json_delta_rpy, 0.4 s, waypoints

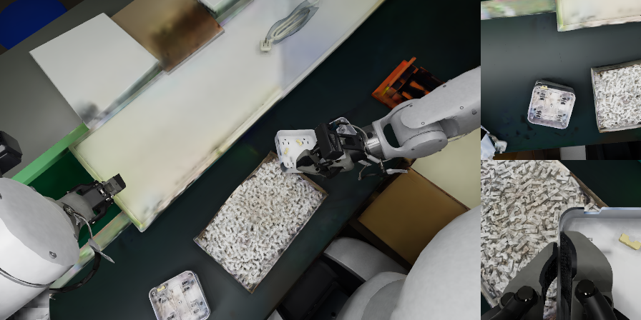R 312 -113 114, 50 72 -47, 78 -62 -12, 2. L 475 240 338, 40 -7 -91, -9 -99 4, 121. Camera 254 143 767, 24 -25 -94, -72 -69 0

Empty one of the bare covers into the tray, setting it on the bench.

{"right": {"position": {"x": 15.5, "y": 55.5, "z": 31.5}, "rotation": {"roll": 8.1, "pitch": 0.0, "yaw": -9.6}, "grip": 0.00}, "left": {"position": {"x": 0.0, "y": -0.1, "z": 0.0}}}
